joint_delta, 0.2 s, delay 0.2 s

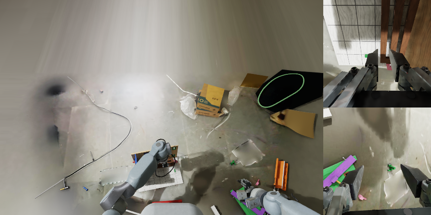R joints -46 -9 -43 114 -8 0 -7, 290 -400 232, 43 22 -88, 86 20 47, 61. L joints 34 -82 13 -66 -131 -46 -74, 451 8 87, 0 -13 -99, 98 21 -3, 17. Camera 41 14 1564, 50 2 -87, 1 -100 -2

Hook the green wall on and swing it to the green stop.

R488538473466619429505489 L555591482317512557464499
